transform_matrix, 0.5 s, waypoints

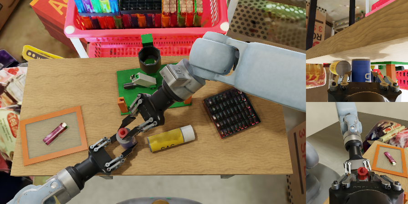R 314 77 645, -41 71 -57, 86 50 0, 24. L 320 69 551, 61 -75 -26, 77 63 0, 44. Camera 136 -29 1364, 34 4 -94, -1 -100 -4
right matrix: -0.288 0.865 -0.412 0.314 0.492 0.502 0.711 0.077 0.822 0.002 -0.570 0.645; gripper: 0.024
left matrix: -0.165 0.775 0.610 0.320 0.198 0.632 -0.749 0.069 -0.966 -0.003 -0.258 0.551; gripper: 0.044

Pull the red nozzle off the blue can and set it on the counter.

right matrix: -0.288 0.864 -0.412 0.314 0.491 0.503 0.711 0.077 0.822 0.002 -0.570 0.690; gripper: 0.000
left matrix: -0.165 0.775 0.610 0.320 0.197 0.632 -0.749 0.069 -0.966 -0.004 -0.257 0.551; gripper: 0.000
